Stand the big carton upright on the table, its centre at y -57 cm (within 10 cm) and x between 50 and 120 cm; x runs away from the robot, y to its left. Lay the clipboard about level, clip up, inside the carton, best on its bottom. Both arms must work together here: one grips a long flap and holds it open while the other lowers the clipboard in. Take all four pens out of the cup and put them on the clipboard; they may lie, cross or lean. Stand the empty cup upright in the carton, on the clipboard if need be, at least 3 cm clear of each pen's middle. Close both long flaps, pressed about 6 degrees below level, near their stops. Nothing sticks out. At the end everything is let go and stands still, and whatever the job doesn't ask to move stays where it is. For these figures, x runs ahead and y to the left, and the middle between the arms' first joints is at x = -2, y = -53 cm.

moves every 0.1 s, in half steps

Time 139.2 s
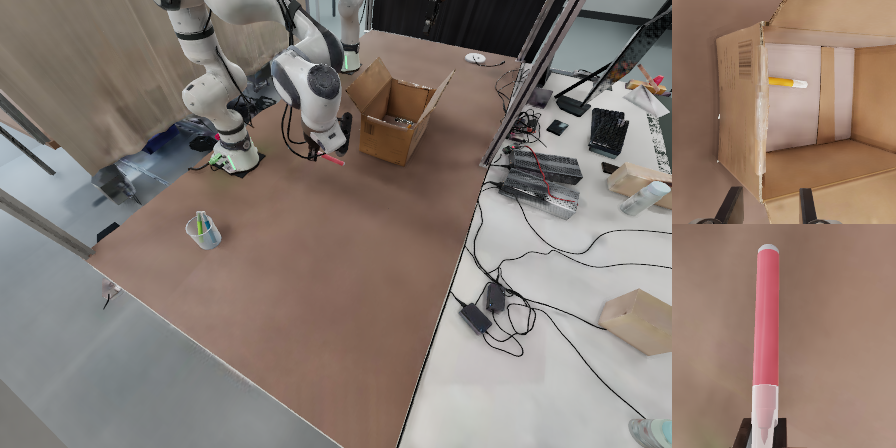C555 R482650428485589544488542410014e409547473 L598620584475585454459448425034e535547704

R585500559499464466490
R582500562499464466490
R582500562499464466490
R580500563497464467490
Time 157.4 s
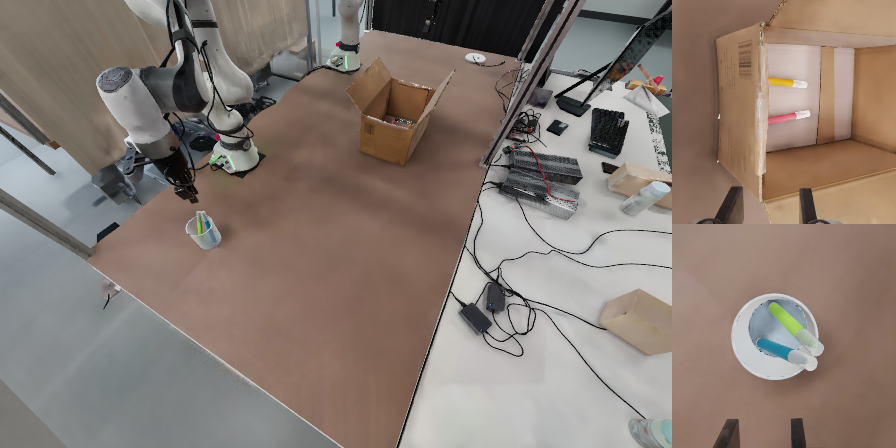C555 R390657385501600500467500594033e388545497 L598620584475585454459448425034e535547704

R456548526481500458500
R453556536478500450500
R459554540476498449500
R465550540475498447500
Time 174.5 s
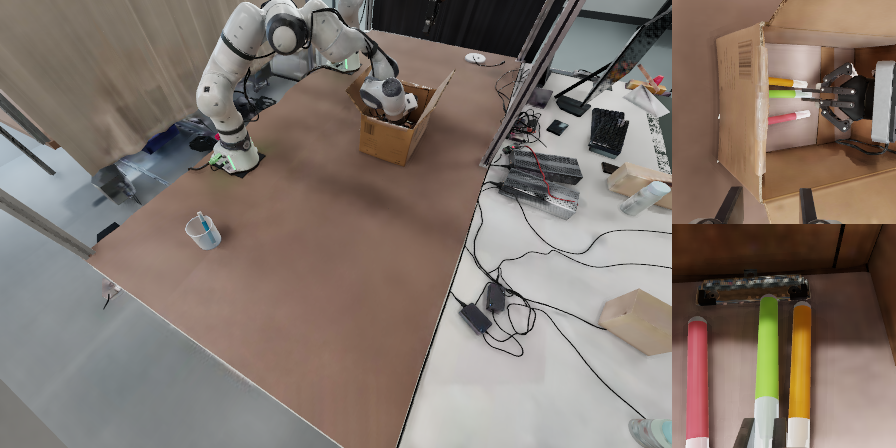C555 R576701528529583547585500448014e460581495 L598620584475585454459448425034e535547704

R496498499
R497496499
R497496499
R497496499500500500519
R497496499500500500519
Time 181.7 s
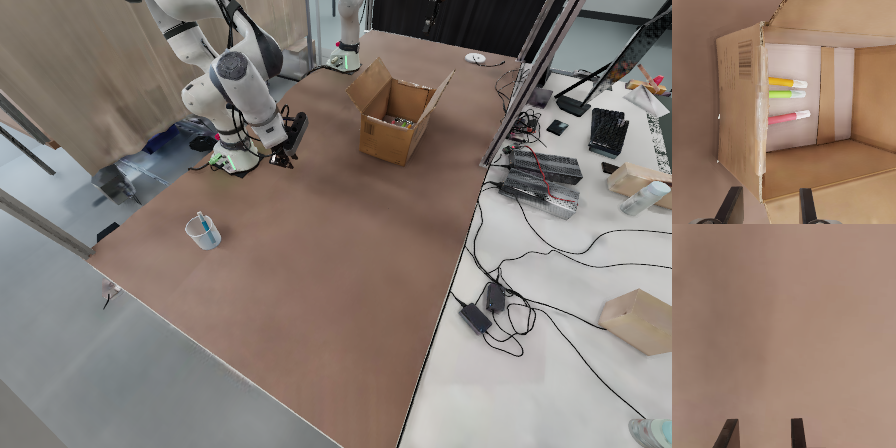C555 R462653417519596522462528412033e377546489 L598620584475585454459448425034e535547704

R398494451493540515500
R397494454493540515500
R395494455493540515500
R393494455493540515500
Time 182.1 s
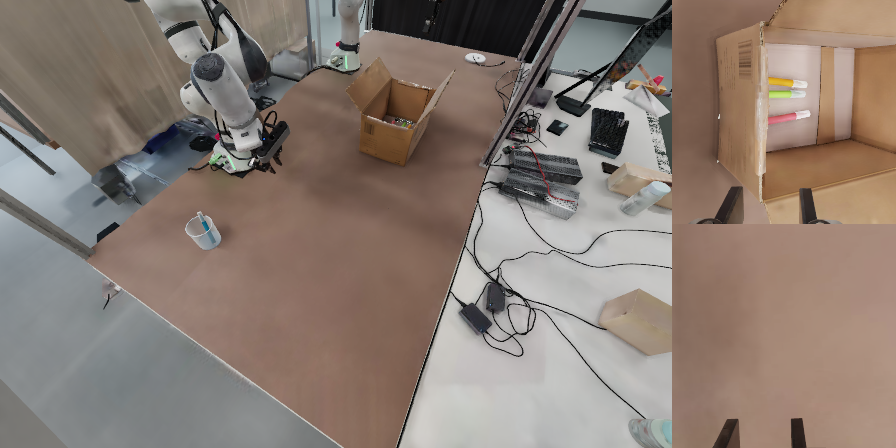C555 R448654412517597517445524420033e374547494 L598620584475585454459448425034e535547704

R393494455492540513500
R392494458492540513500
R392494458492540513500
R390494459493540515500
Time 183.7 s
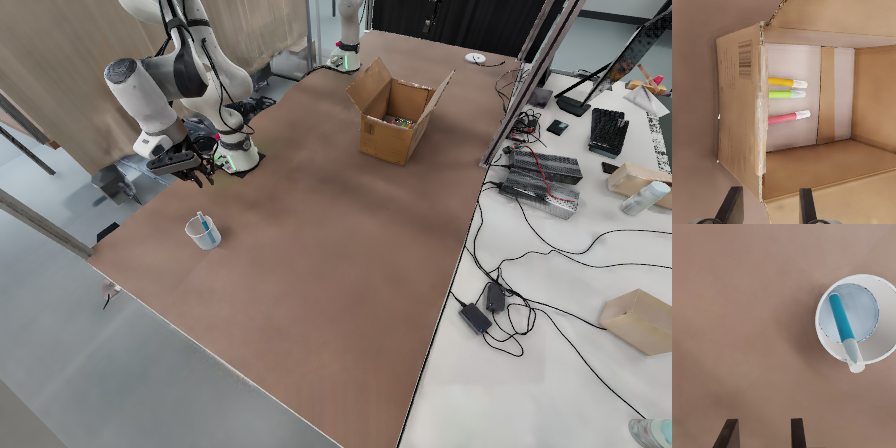C555 R394657398507600504403508478033e374549508 L598620584475585454459448425034e535547704

R433496462494520513500
R440496462494518513500
R442494463494516513500
R442494461494516513500
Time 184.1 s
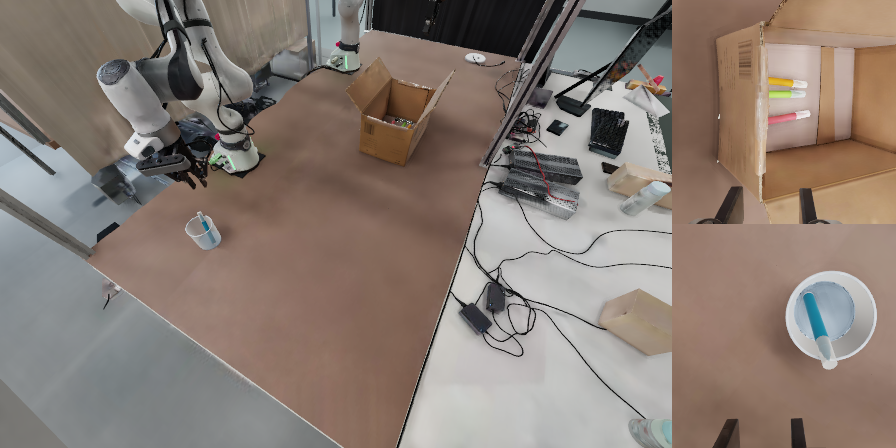C555 R390657397506600503401506485033e375549508 L598620584475585454459448425034e535547704

R442492463494514513500
R445492464496512512500
R447490464496512512500
R449490463496512512500
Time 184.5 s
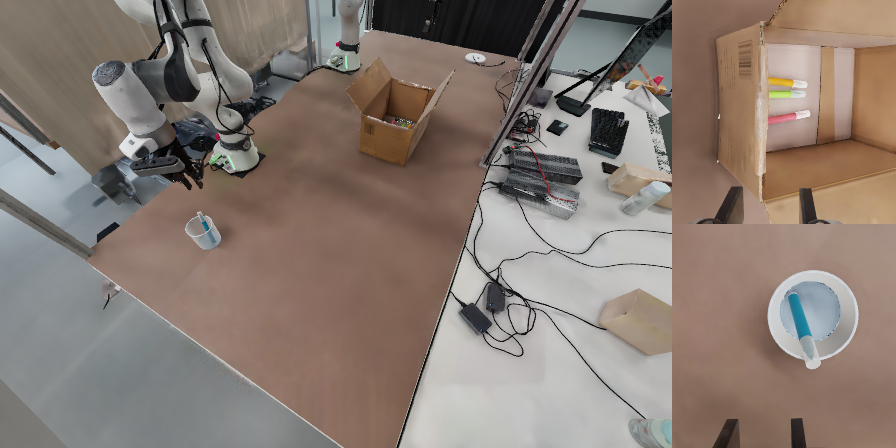C555 R386658396505600502401505490033e376549508 L598620584475585454459448425034e535547704

R448490461496512512500
R453490464496510512500
R458490466496508512500
R461488467496506512500
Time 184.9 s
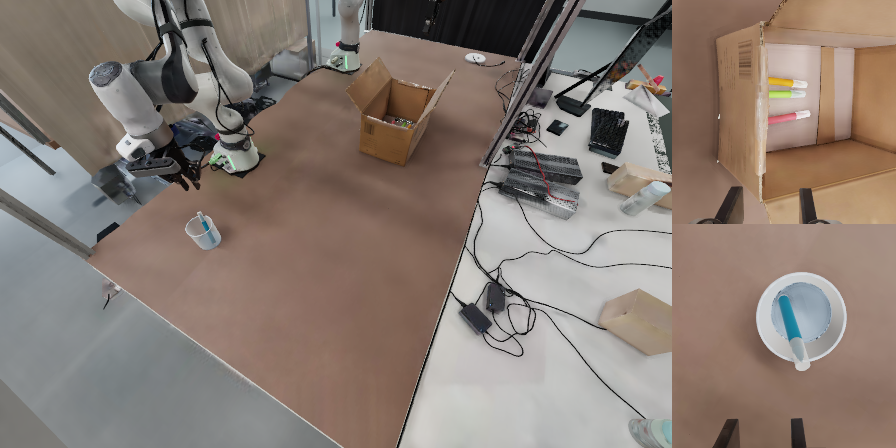C555 R384658396504600502400505493033e376549507 L598620584475585454459448425034e535547704

R463488468495504510500
R465488468495504510500
R466488470495504510500
R472490474497504510500
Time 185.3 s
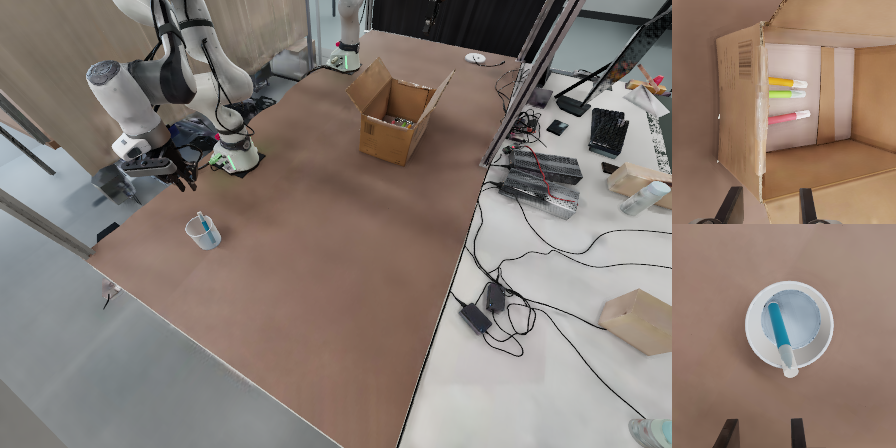C555 R382657393502600500400502494033e377548506 L598620584475585454459448425034e535547704

R481494481498502507500
R492498490
hold
hold
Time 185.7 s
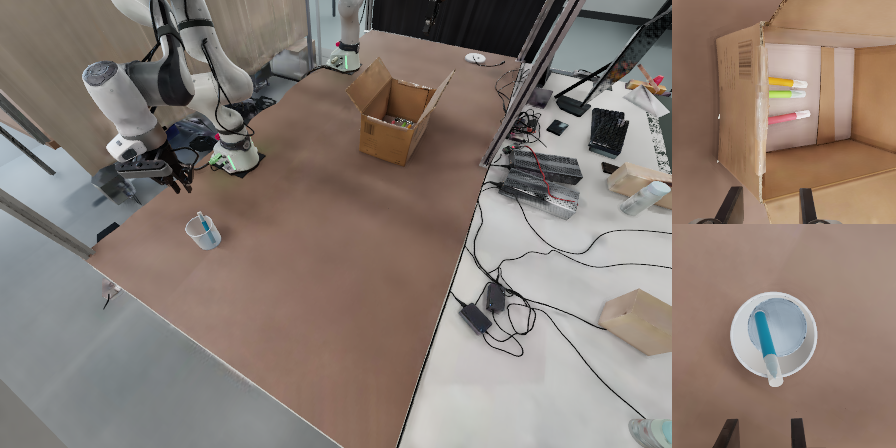C555 R380657391500600500400500495033e378548504 L598620584475585454459448425034e535547704

R503498503
R501498504
R501498504
R501498504
R501498504
R501498504
R501498504
R501498504
R501498504
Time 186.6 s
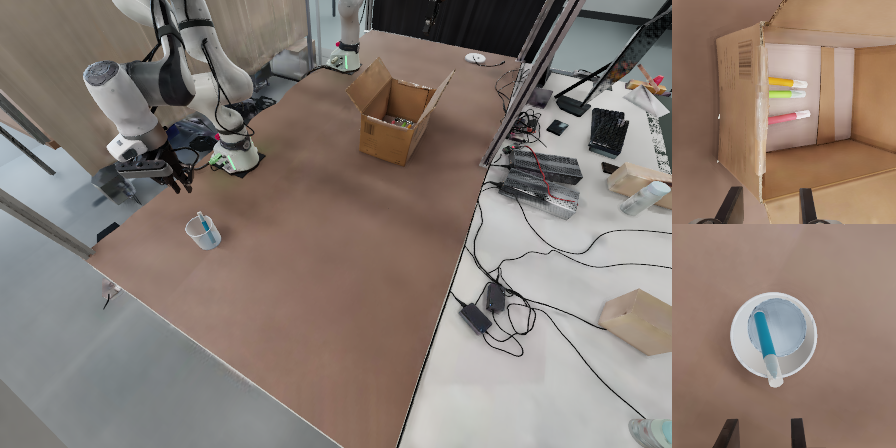C555 R380656391499600500400499495033e378548504 L598620584475585454459448425034e535547704

R501500504
R501500504
R501502504
R502504506
R501504504
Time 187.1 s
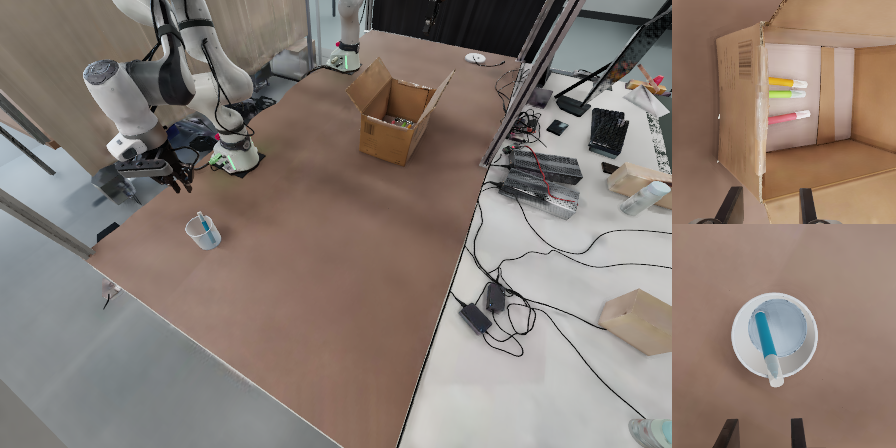C555 R380656391499600500400499495033e378548505 L598620584475585454459448425034e535547704

R501502504
hold
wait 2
R501518496512488504500
R501538491522478507500
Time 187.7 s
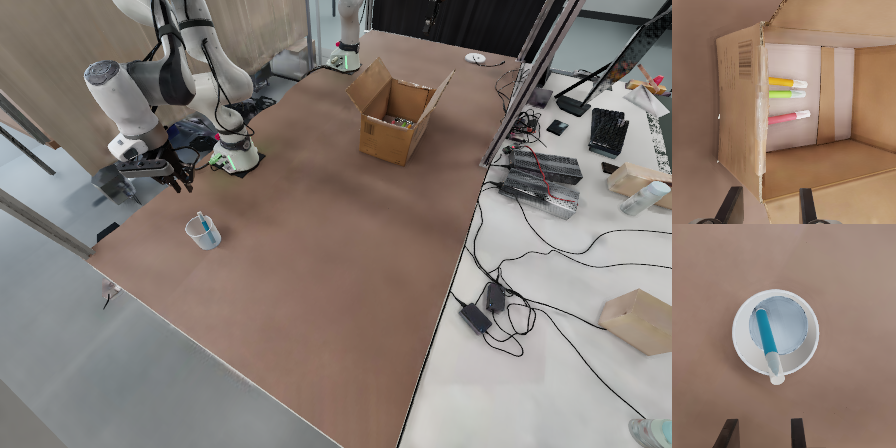C555 R380657392499600501400499493033e378547503 L598620584475585454459448425034e535547704

R504556486533468509500
R504564475539462514500
R502568465543460512500
R502570459545460512500
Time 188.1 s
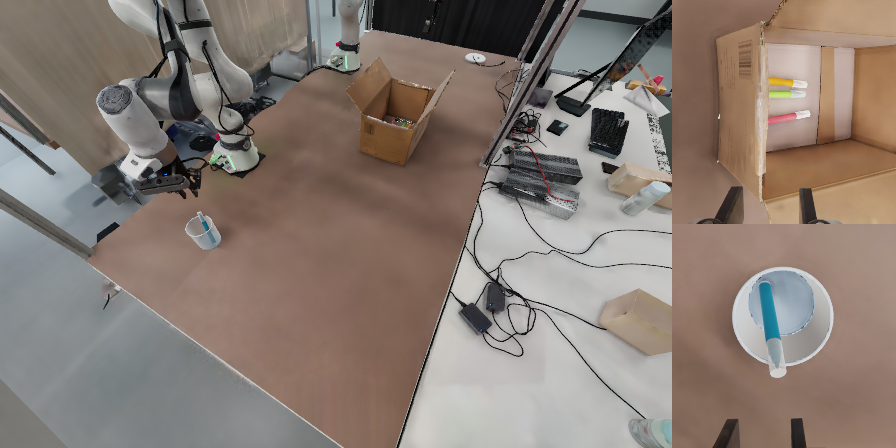C555 R381664393494599513403497477033e381545493 L598620584475585454459448425034e535547704

R499574462544464510500
R500576464543466508500
R498576475532476506500
R497568484522486503500
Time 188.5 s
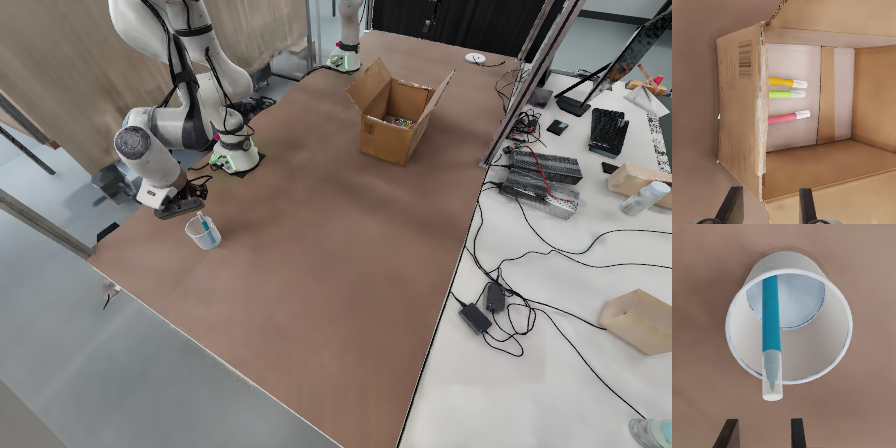C555 R380676391484594531409498459033e390546472 L598620584475585454459448425034e535547704

R498548488513494500500
R500536489506496498500
R502530489
R505522485
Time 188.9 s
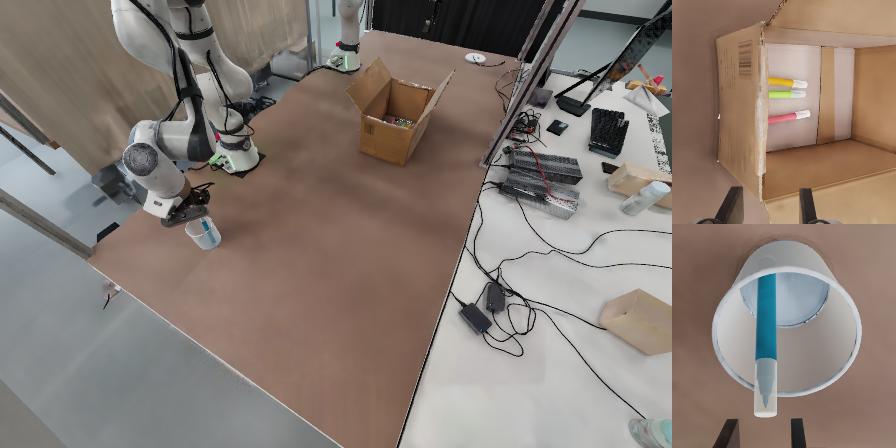C555 R378681392482592535410499457033e392547466 L598620584475585454459448425034e535547704

R507524489
R506526494
R507530495
R507530495
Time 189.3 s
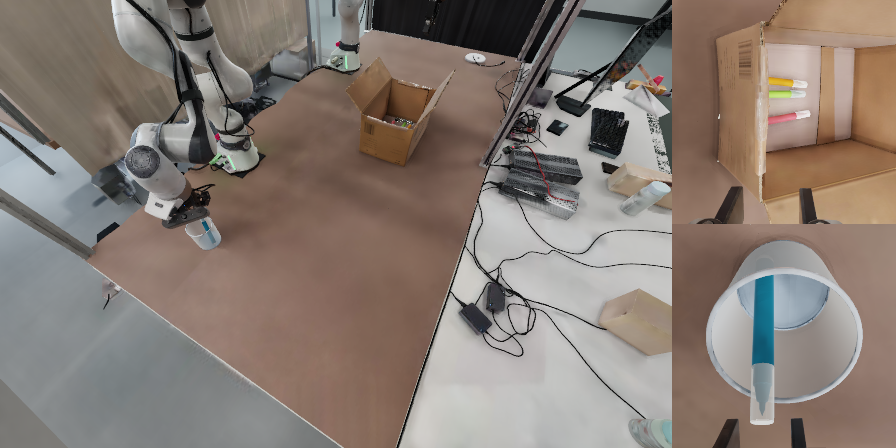C555 R378683392482592534410499457033e393548465 L598620584475585454459448425034e535547704

R507532495
R505532496
R507526495
R506520494
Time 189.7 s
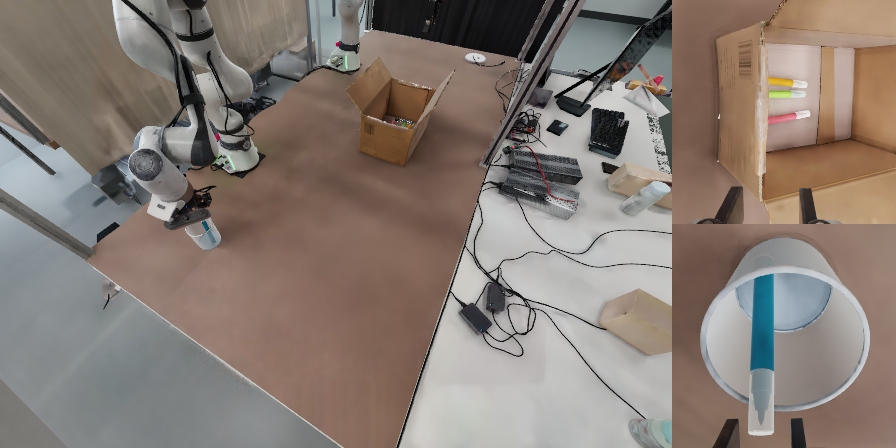C555 R378686393482592535410499457033e393548464 L598620584475585454459448425034e535547704

R507516491
R509512490
R509512490
R509512490
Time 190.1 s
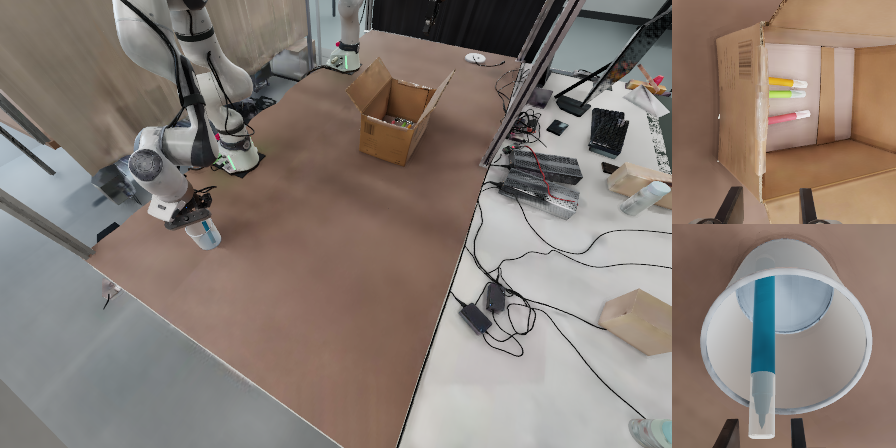C555 R378686393483592534410499457033e393548463 L598620584475585454459448425034e535547704

R507510491
R504508494
R502504495
R501500496
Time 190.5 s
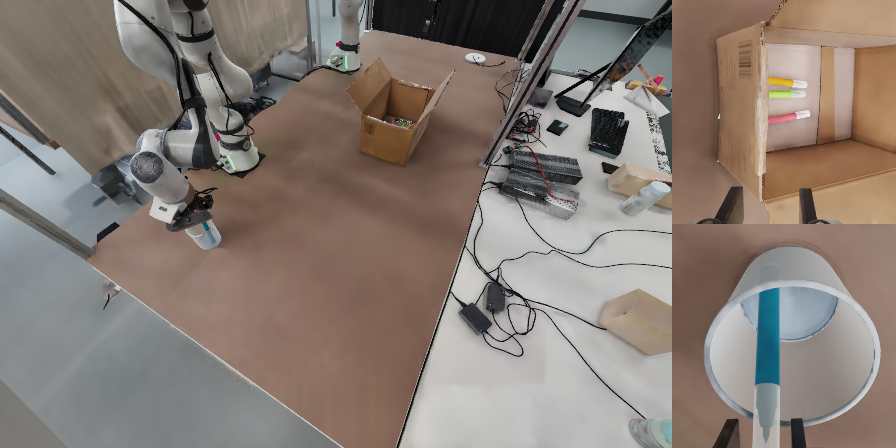C555 R379688393484593534410500457033e394548462 L598620584475585454459448425034e535547704

R499498496
R499496496
R499496496
R499496496
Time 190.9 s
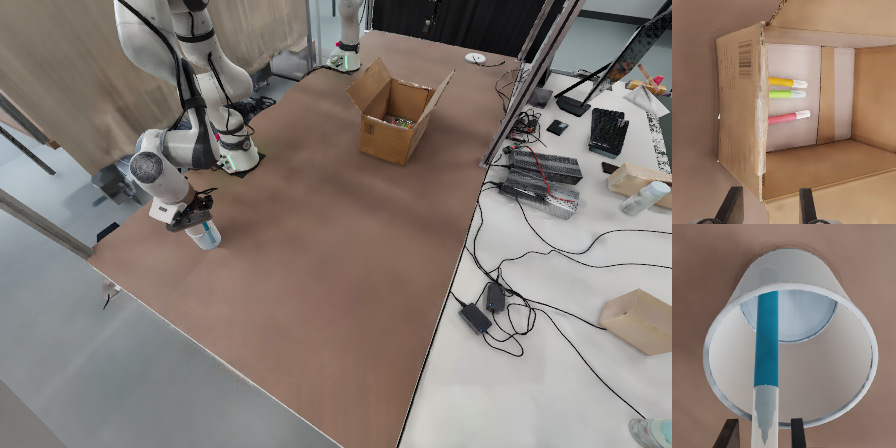C555 R379688392484593534410500457033e394549462 L598620584475585454459448425034e535547704

hold
hold
hold
hold
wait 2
